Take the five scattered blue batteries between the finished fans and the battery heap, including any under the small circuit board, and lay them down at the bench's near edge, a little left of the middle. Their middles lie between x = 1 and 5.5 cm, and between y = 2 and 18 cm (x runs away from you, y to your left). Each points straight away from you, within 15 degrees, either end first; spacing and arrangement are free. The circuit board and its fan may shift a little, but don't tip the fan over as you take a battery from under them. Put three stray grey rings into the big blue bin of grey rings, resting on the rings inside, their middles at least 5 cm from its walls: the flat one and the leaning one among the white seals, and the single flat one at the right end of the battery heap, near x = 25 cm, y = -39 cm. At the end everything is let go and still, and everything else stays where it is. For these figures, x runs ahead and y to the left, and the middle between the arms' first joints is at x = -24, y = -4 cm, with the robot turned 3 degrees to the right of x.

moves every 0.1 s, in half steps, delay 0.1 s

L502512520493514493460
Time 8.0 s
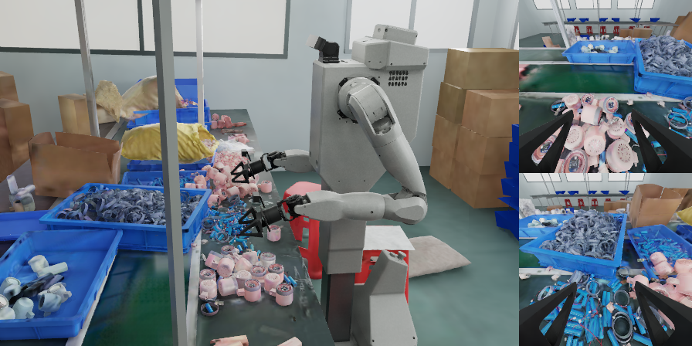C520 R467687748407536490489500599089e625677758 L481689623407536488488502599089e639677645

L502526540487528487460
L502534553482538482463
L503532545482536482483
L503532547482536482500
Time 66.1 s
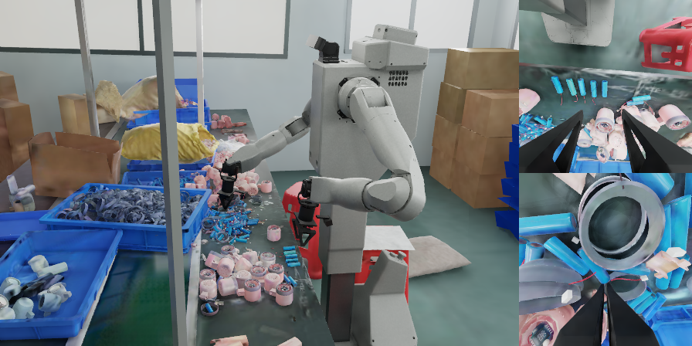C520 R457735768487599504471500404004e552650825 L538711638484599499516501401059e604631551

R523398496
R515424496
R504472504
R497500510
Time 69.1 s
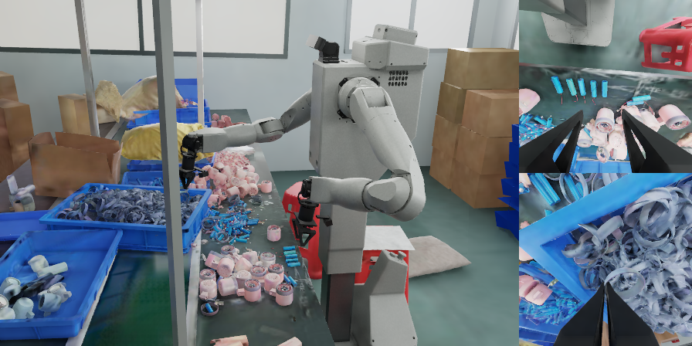C520 R413701738485599496450489414003e515648797 L538711638484599499516501401059e604631551

R500534496e498500498
R500522504
R497510506500502500514
R497506506500502500513
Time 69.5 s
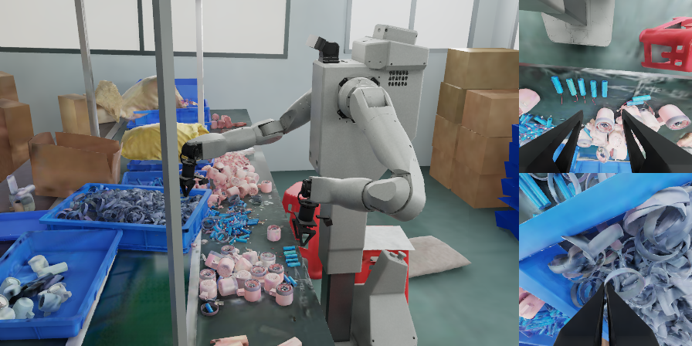C520 R414706736485599496451489414005e515649795 L538711638484599499516501401059e604631551

R499502508502500500511
R501502508
R499500506
hold
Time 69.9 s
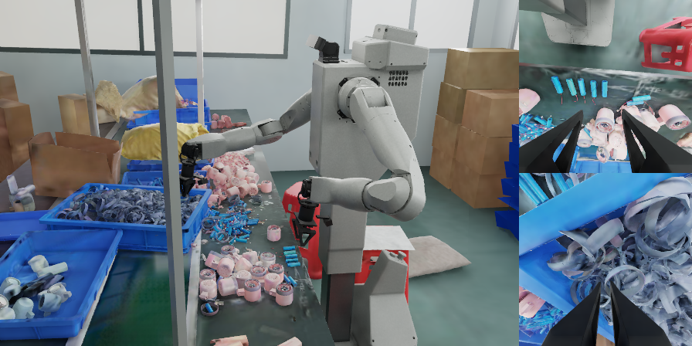C520 R413706737485599496451489414015e515649795 L538711638484599499516501401059e604631551

R504482502
R506466503
R506430503
R504402500
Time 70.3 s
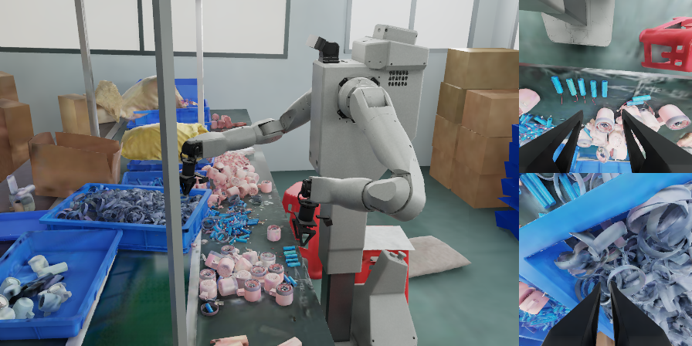C520 R416702738487599498451491413015e514648796 L538711638484599499516501401059e604631551

R498426498
R492462499
R498494500
R506508499
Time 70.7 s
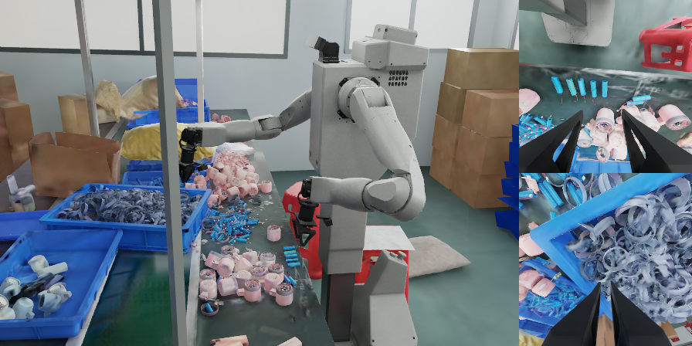C520 R414690737484599497451489414015e513645798 L538711638484599499516501401059e604631551

R504506498
hold
R498496500
hold
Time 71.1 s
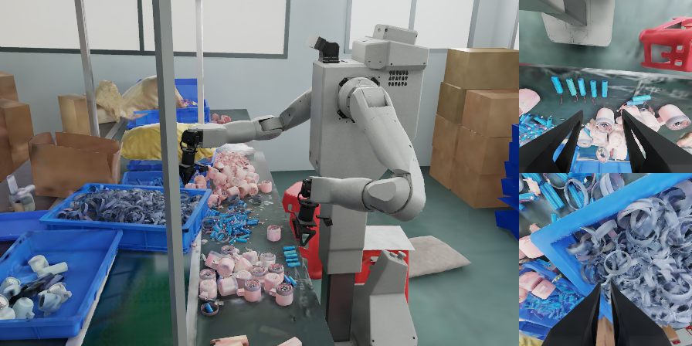C520 R415691737485599497451490413015e514646799 L538711638484599499516501401059e604631551

hold
R520502516498510500512
R543508531496518500512
R562514543496520498507
R567522549498520496500
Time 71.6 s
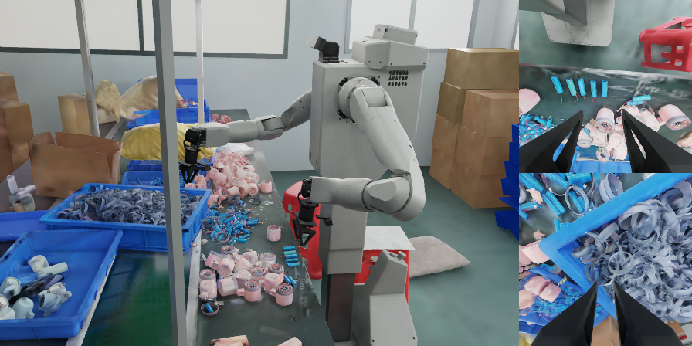C520 R420691741484599496443487419025e518646804 L538711638484599499516501401059e604631551

R567518547498520496500e549486568
R568514545498520496500e547480567
R565512551500520498500
R559506551498522500500
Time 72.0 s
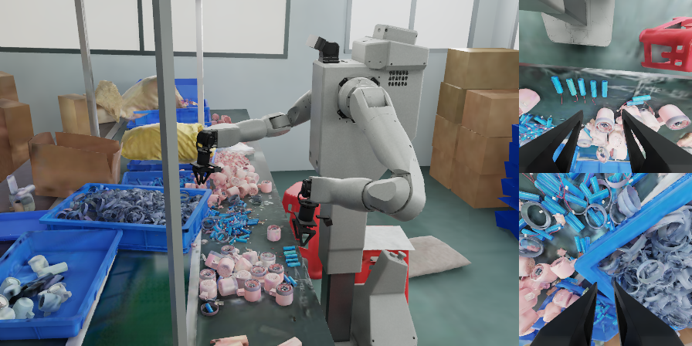C520 R433694750486599496431488429025e528645816 L538711638484599499516501401059e604631551

R565514547498520498500
R570520546498520496500
R570518544498520496500
R568514545496520496500e552468556
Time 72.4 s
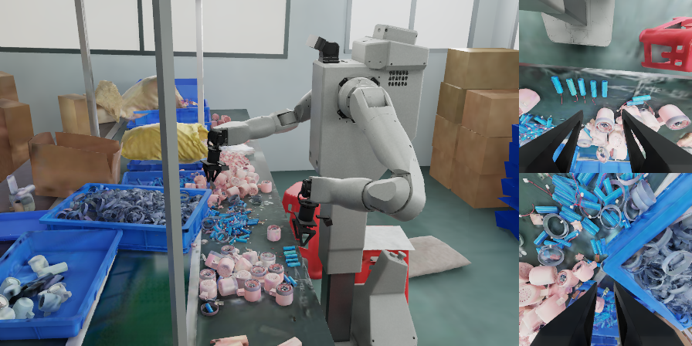C520 R445696758486599497421487440025e538642826 L538711638484599499516501401059e604631551

R565512547496520498500e552462556
R565512551498520498500
R567514547498520496500
R572518546499520494500
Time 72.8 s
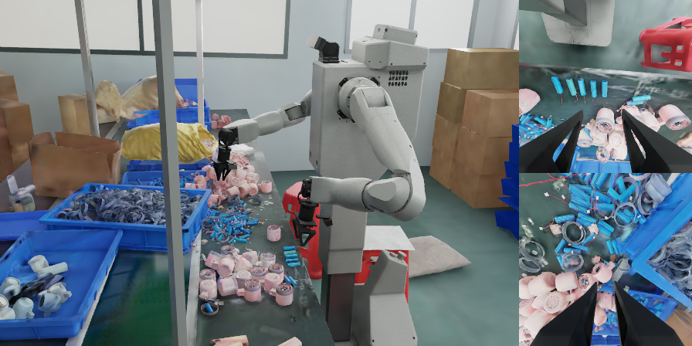C520 R456698767486599495413486453025e549635836 L538711638484599499516501401059e604631551

R570516546498520496500
R567514547498520496500
R569514548500520496500
R571516548500520496500
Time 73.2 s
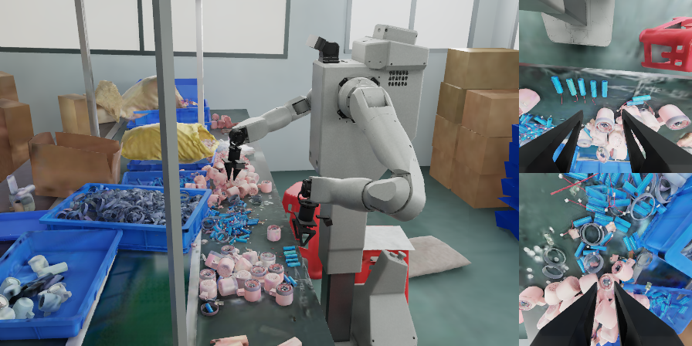C520 R468700775487599496407486467025e558626844 L538711638484599499516501401059e604631551

R572516546498520496500
R571516548498520496500
R569516548499518494500
R551512532501510494500
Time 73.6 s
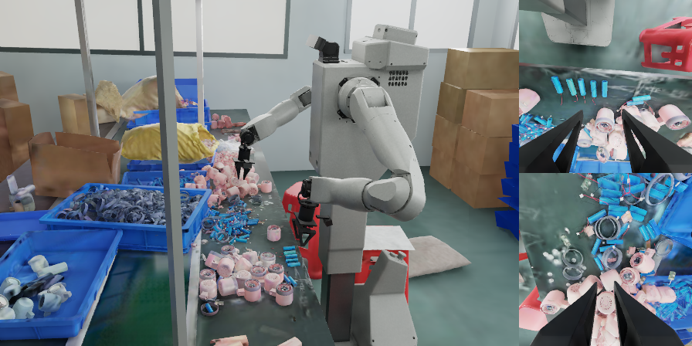C520 R479702783488599494403487481025e565614850 L538711638484599499516501401059e604631551

R549514531500512496500
R547516531498516498500
R544512525500512496500
R552518536503512494500
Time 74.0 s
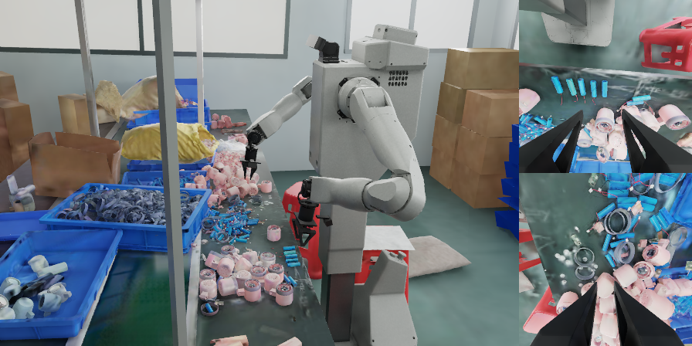C520 R488705789489599496401489490025e567602854 L538711638484599499516501401059e604631551

R553526532498516498500
R566534541499520494500
R558538542501520494500
R547540531498520496500
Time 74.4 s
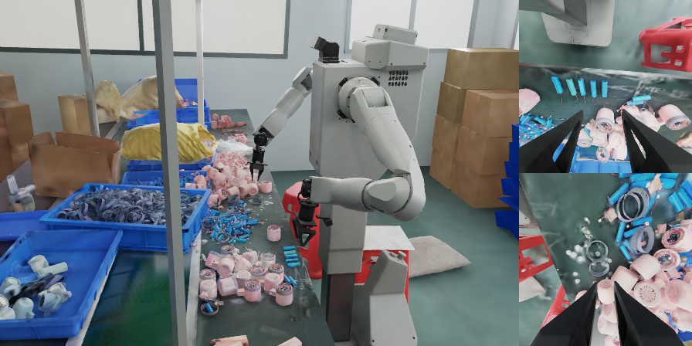C520 R497710795489599495401489503025e567592856 L538711638484599499516501401059e604631551

R530538521498520496500
R524536517496520496500
R513532509496522498500
R512530503496522498500
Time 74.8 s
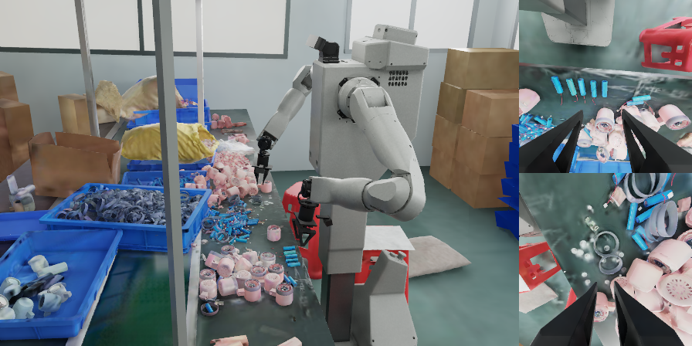C520 R500716799489599495402490518025e568591856 L538711638484599499516501401059e604631551

R510528499496520498500
R506526497496520498500
R504522498498514498500
R502520498
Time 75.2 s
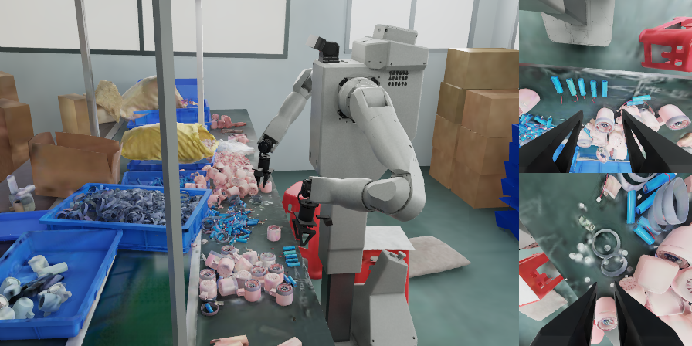C520 R502721799490599495405492530025e569595856 L538711638484599499516501401059e604631551

R502516498
R502516498
R502516498
R502516496
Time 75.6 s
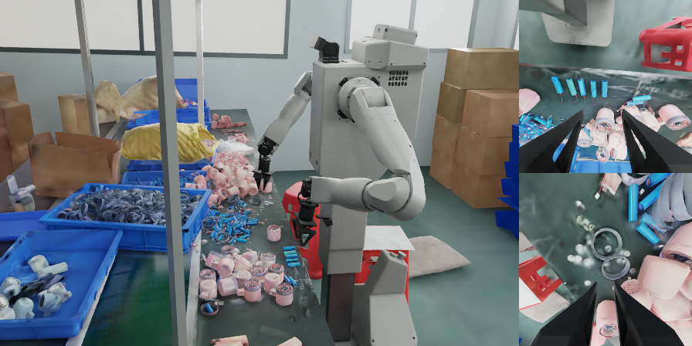C520 R502723799490599494405492531025e570599855 L538711638484599499516501401059e604631551

R504512496
R502506498
hold
hold
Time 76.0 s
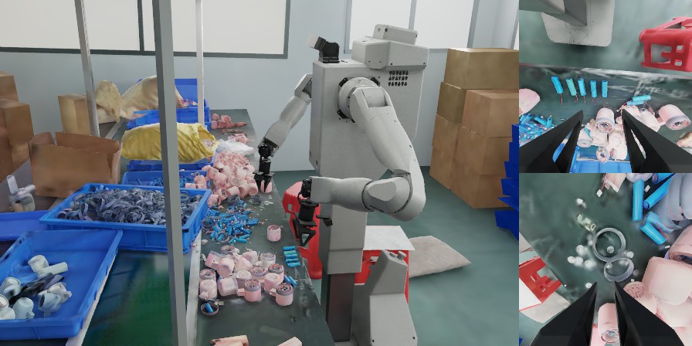C520 R503725799491599494405493531025e571602855 L538711638484599499516501401059e604631551

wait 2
R499518494498488502506
R497536490497476506506
R497546488498484504500
R499544488
R493530491
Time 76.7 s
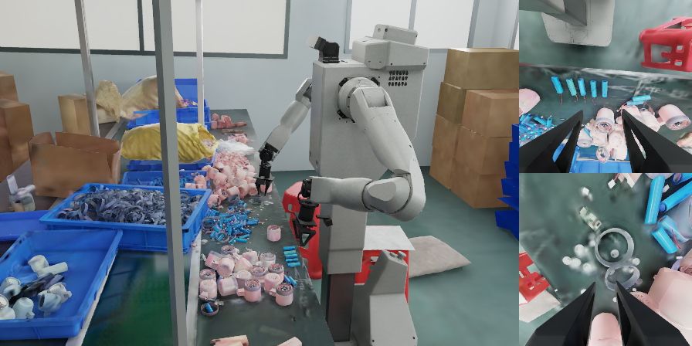C520 R503733798490599493403492521030e573607854 L538711638484599499516501401059e604631551

R493520493
R496510496500500500482
R500504498500500500482
R500500500500500500477
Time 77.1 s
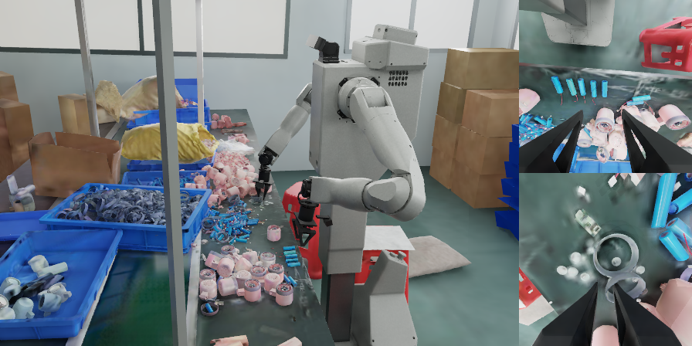C520 R502735797489599493403491521011e574612852 L538711638484599499516501401059e604631551

R500498500500500500488
R502500498500500500496
R502500498
hold
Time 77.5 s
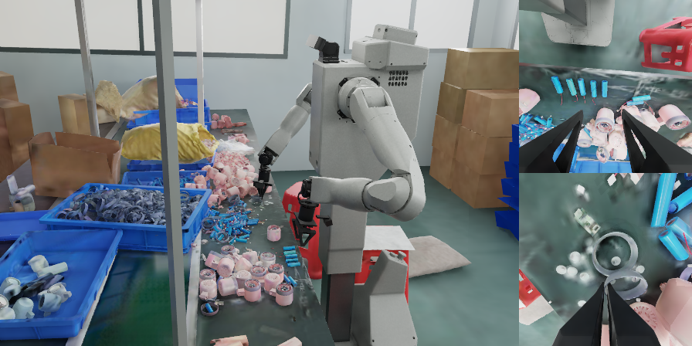C520 R502735797489599493403491521005e574611853 L538711638484599499516501401059e604631551

R504484498
R506468497
R512454481
R515450471
R513442469
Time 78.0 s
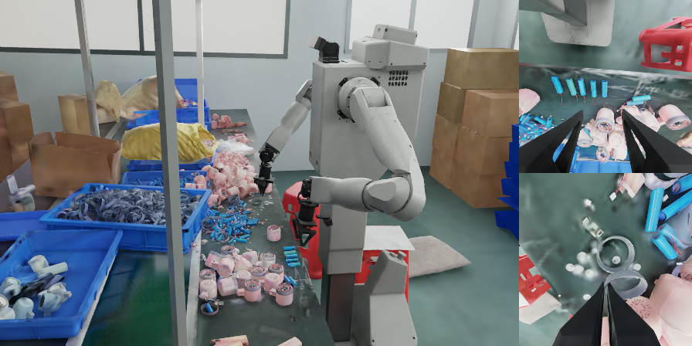C520 R503728794489599493403491521005e572605854 L538711638484599499516501401059e604631551

R512438481
R504458498
R497482506
hold
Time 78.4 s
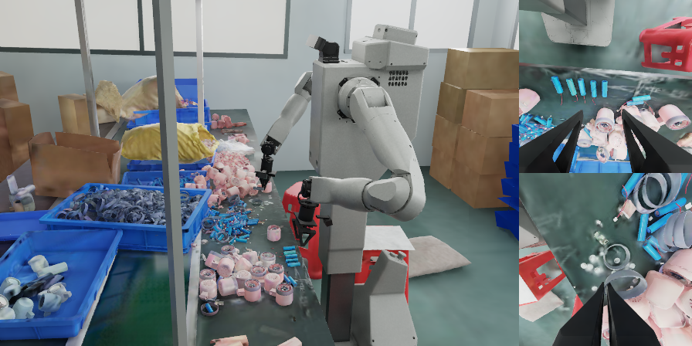C520 R504719792488599493403490521005e570598856 L538711638484599499516501401059e604631551

R504502498
hold
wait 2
R492470495500498500496
R485438488502496500496
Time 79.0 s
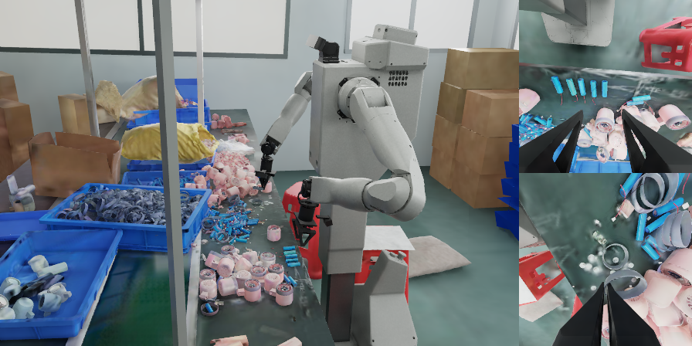C520 R505719791489599493403491521005e570597856 L538711638484599499516501401059e604631551

R463428470504494502496
R434432457506490505496
R427448446501490506496
R440462439498492504496
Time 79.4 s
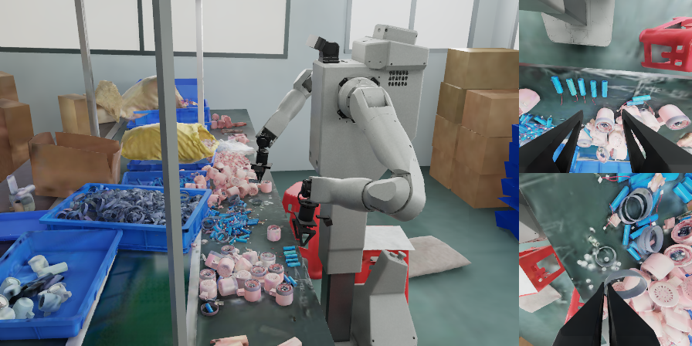C520 R496706785489599496402490515005e568599855 L538711638484599499516501401059e604631551

R443464446500492504496
R439460447501492506496
R435458447501492506496
R433458449501492506496
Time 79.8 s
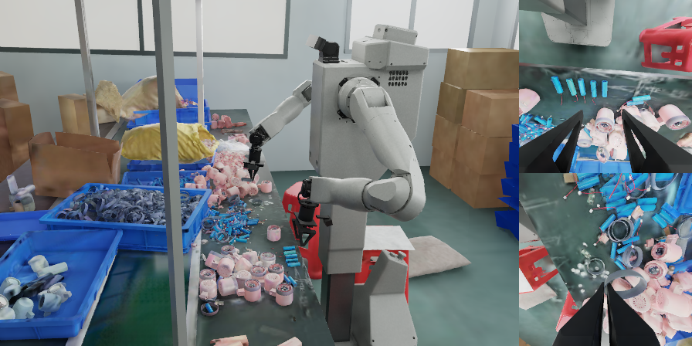C520 R488701776489599497401490509005e566613851 L538711638484599499516501401059e604631551

R431462446502490504496
R427466446502490504496e450570460
R424470444503490506496e445572454
R422474437501490506496
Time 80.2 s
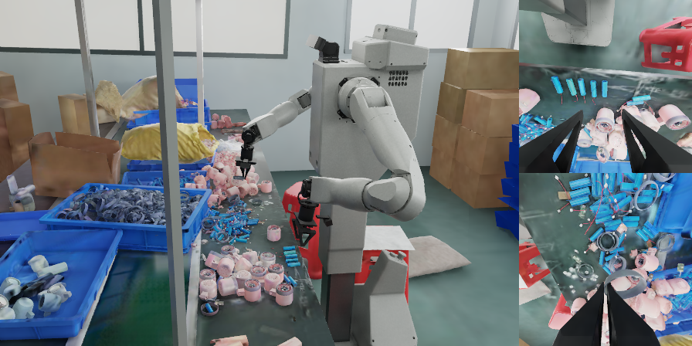C520 R477696768488599500401488502004e558624845 L538711638484599499516501401059e604631551

R428482436500490504496
R428486442502490504496
R425486446503490506496
R430488444502490504496
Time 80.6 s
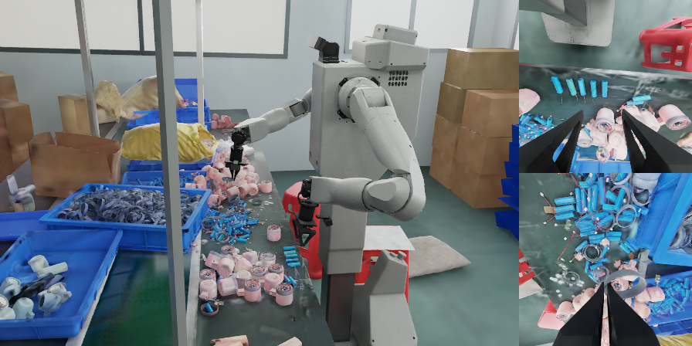C520 R465695758487599501401487495004e547634835 L538711638484599499516501401059e604631551

R432490444502490504496e444544442
R431492446502492504496e444540440
R436496441502490502496
R442498443502490500496
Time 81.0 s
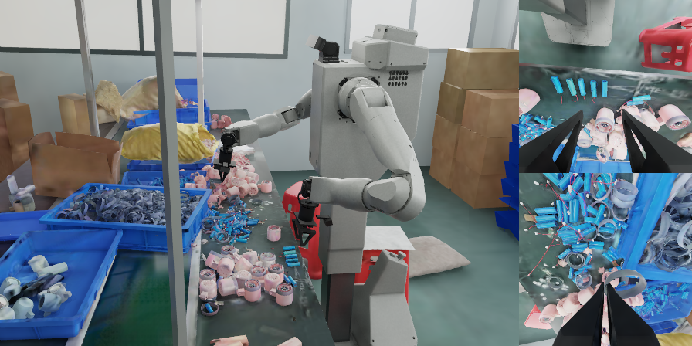C520 R454695748487599502402487489004e536641825 L538711638484599499516501401059e604631551

R432490444504490504496
R431488446504490504496
R431488446502490504496
R438494445502490502496
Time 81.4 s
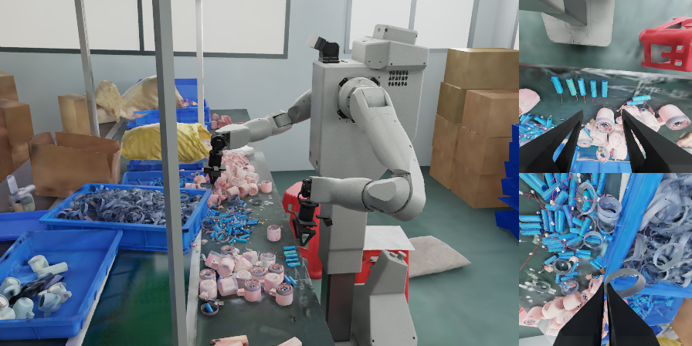C520 R442694738484599504403485482004e525644814 L538711638484599499516501401059e604631551

R439494447504490502496
R438494445504490502496e440490445
R436492445504490502496e440484445
R431488448504492504496
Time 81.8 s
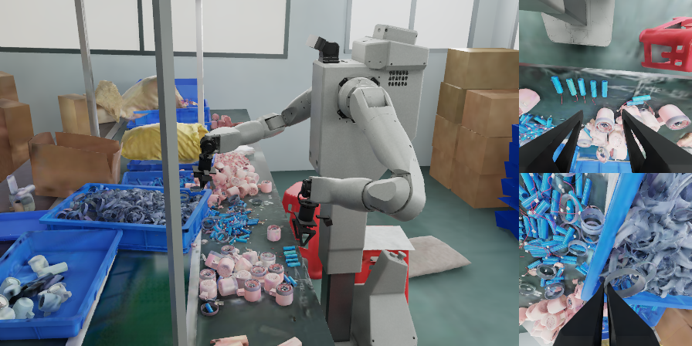C520 R432696729484598507404486474004e516644803 L538711638484599499516501401059e604631551

R431486446502492504496
R436490445502490502496
R441508445504490502496
R445522448504490502496e458488437
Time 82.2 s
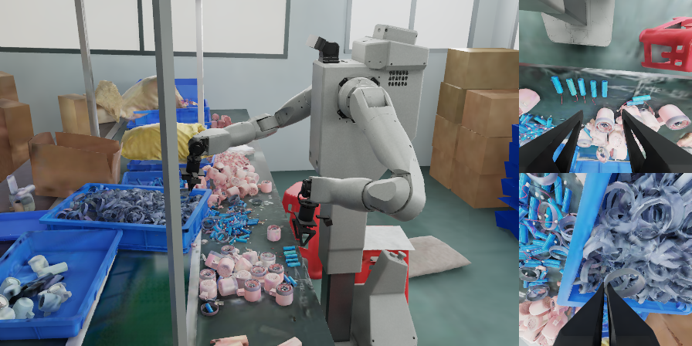C520 R419695720482598507406485469004e507643792 L538711638484599499516501401059e604631551

R466530464502492502497e474492459
R482530482
R489518493
R494520503
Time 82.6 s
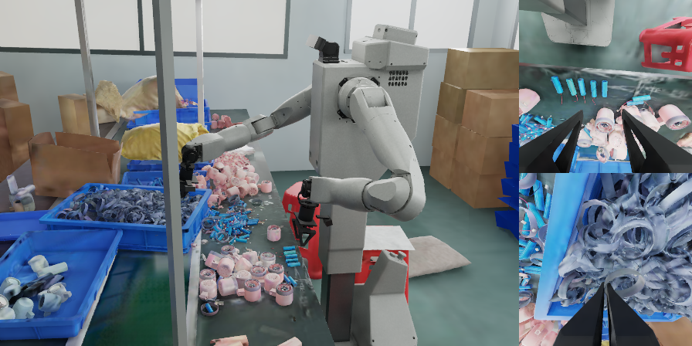C520 R414700714480598507408483465004e503642785 L538711638484599499516501401059e604631551

R500512504500500498514
R500506502500500500513
R500500502500500500510
hold
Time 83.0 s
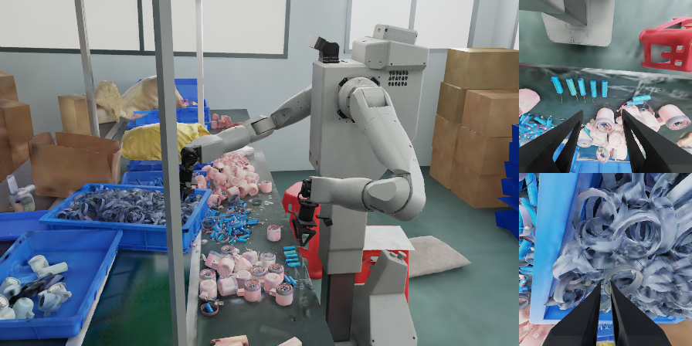C520 R414702715480598508408484465015e503643785 L538711638484599499516501401059e604631551

hold
hold
R502480498
R506464497
R507428495
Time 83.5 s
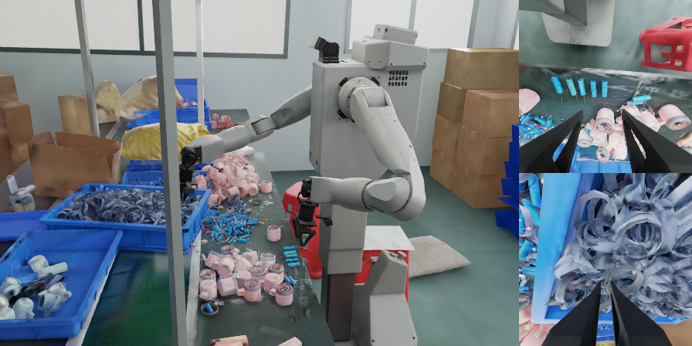C520 R416701714481598508408485465015e503641785 L538711638484599499516501401059e604631551

R502400500
R492422503e480460522
R488460503e487474513
R495494506
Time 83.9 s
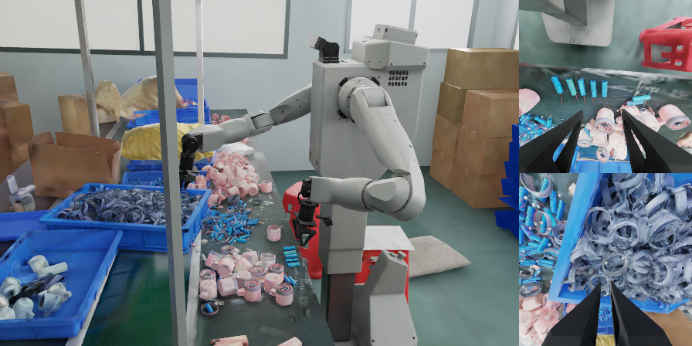C520 R414685713479598507408483465015e501637788 L538711638484599499516501401059e604631551

R506508503
R506510503
hold
R498496502
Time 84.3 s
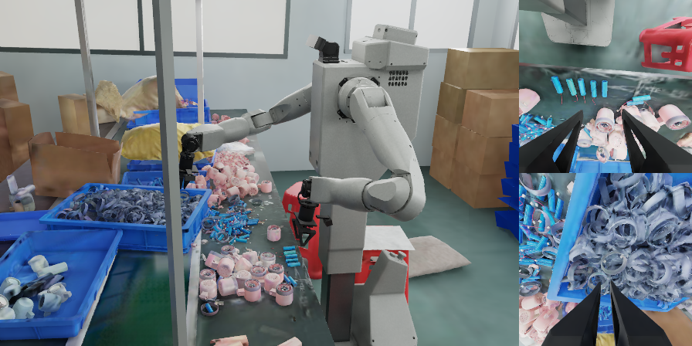C520 R415687713480598507408484465015e500636788 L538711638484599499516501401059e604631551

R498496500
hold
hold
hold
R516504516500498500512
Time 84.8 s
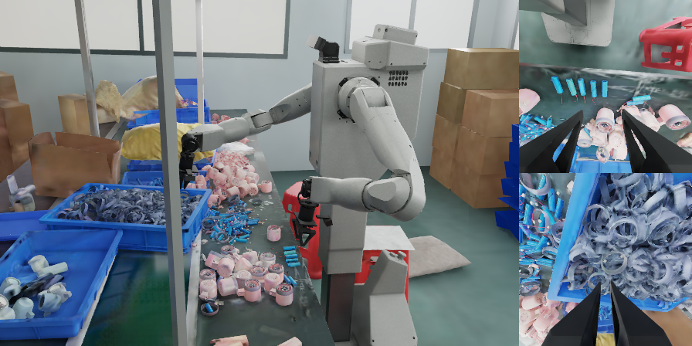C520 R415687714480598507408484465015e501636790 L538711638484599499516501401059e604631551

R535508530498496500512
R549510546498496500508
R557520554
R559520555500498498500e537490570
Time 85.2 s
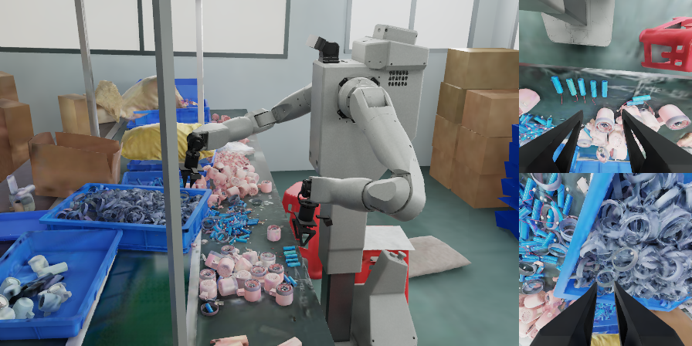C520 R423689720480598506408484463026e506636798 L538711638484599499516501401059e604631551

R555516550e535484570
R555514554498498498500
R551508554
R553510552498496500500
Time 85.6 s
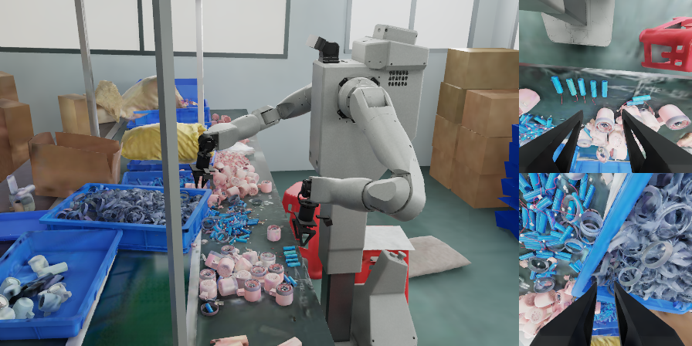C520 R433690729480598504409483462026e513635810 L538711638484599499516501401059e604631551

R559518553
R563520551498496496500
R561516551
R557514552498496498500
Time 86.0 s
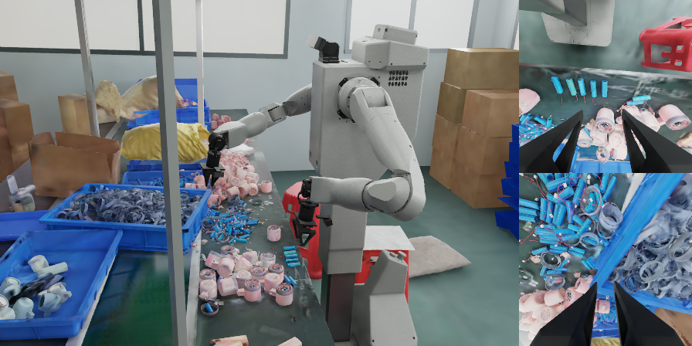C520 R445694739482598503409485460026e522633821 L538711638484599499516501401059e604631551

R555512552
R557514552
R559514551498496498500
R557514550
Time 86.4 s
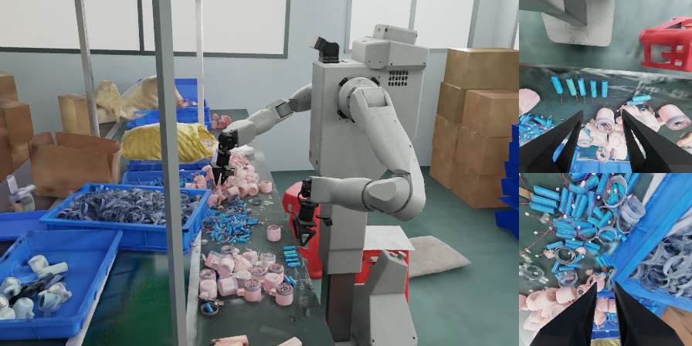C520 R455696748482598501410484459026e532629831 L538711638484599499516501401059e604631551

R559514553
R559514553500496500500
R559514549
R559514553498496498500
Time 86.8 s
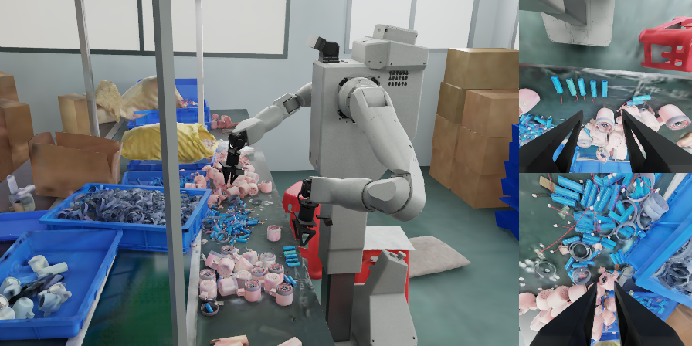C520 R465698757482598500411484457026e542623839 L538711638484599499516501401059e604631551

R557514552
R559512553498496498500
R559512551
R561514551500496496500
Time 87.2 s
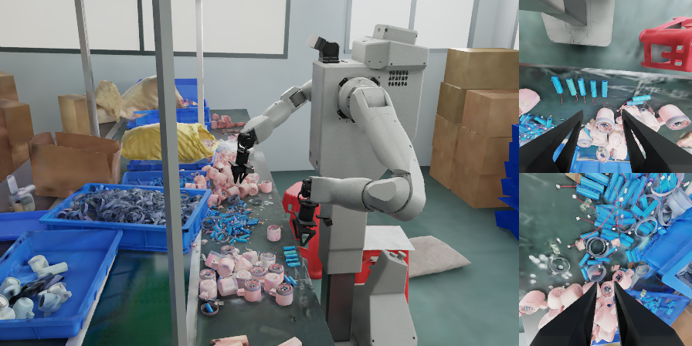C520 R476701766482598498412483455026e551615847 L538711638484599499516501401059e604631551

R559514551
R559516551498498498500
R561518551498496498500
R563522553
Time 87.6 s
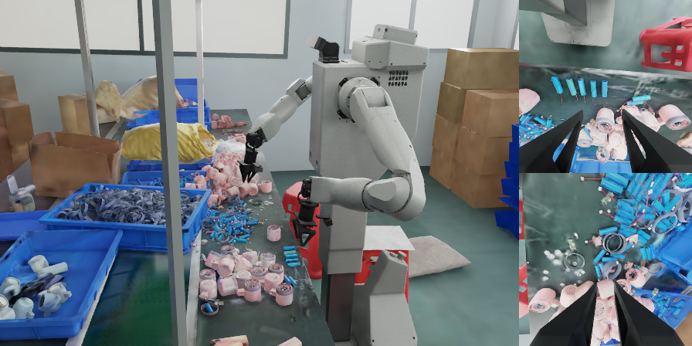C520 R486703775483598496413483454026e559605852 L538711638484599499516501401059e604631551

R559524551498496496500
R556530544
R555534546
R548538537500496498500
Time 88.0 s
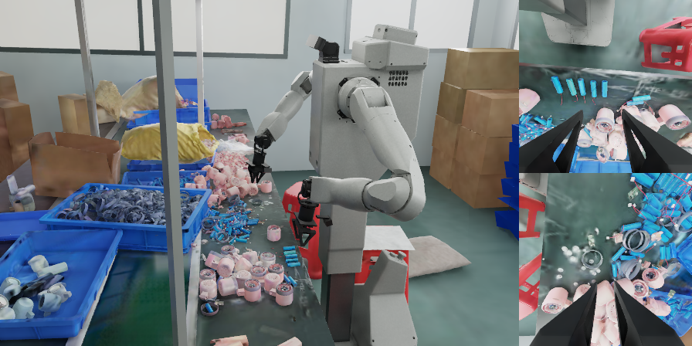C520 R496709784483598495414483453026e565597855 L538711638484599499516501401059e604631551

R541540533
R526538523498496498500
R518536518
R513532509498496498500
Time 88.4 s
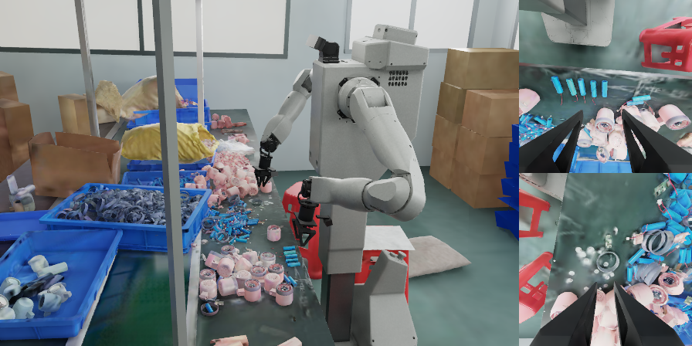C520 R502716789485599494414484451026e567595856 L538711638484599499516501401059e604631551

R510530505
R504526500496496500500
R502524498
R502516498
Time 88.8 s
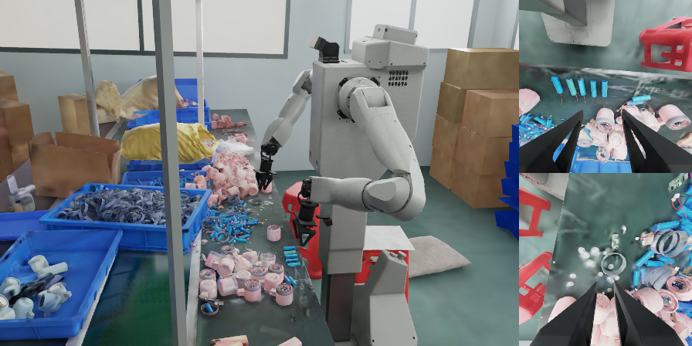C520 R503720790485599493415484449026e567597855 L538711638484599499516501401059e604631551

R502514498
R502516496
R502516498
R502518496
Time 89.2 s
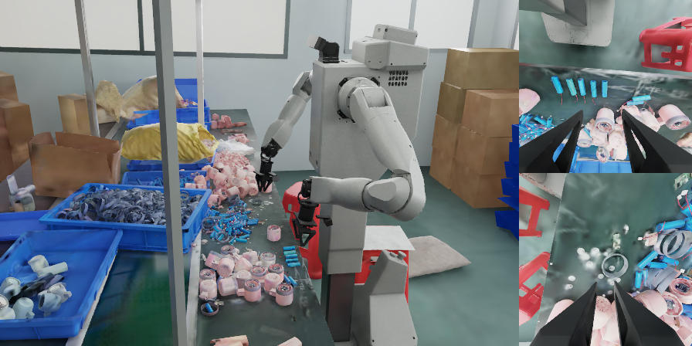C520 R503722790486599493415484449026e567598855 L538711638484599499516501401059e604631551

R502518496
R500516496
R502510496
R502506496
